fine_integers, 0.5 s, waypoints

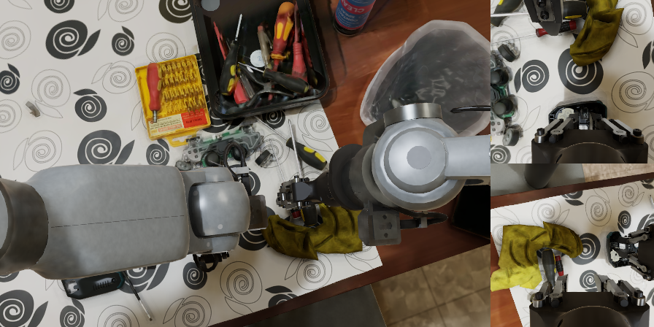R 325 -95 107, 12 32 -94, 20 92 34, 42. L 321 32 20, 0 0 -100, -98 19 0, 18. Camera 231 11 999, 19 -6 -98, -33 -95 0
32474,-9514,10691,3346,29977,5119,4202,32080,3198,1998,19928,-24235,25,1777

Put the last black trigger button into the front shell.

32500,-9511,10715,3337,29972,5123,4294,33257,5043,5693,19254,-24830,8,3112
